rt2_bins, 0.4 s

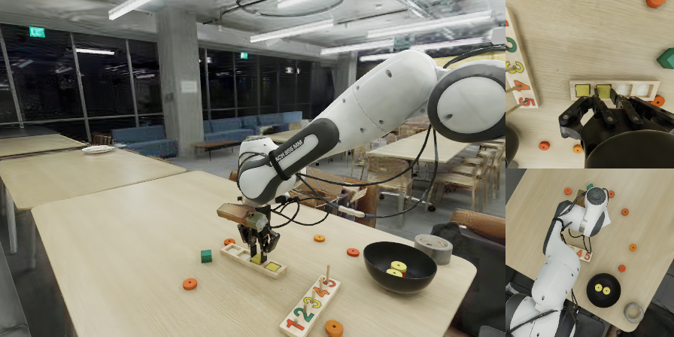R 702 43 30, -1 -1 -100, 99 10 -1, 30. Camera 198 563 485, 68 -68 -26, -71 -70 -2

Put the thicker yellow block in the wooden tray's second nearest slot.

0 128 128 128 128 128 128 204
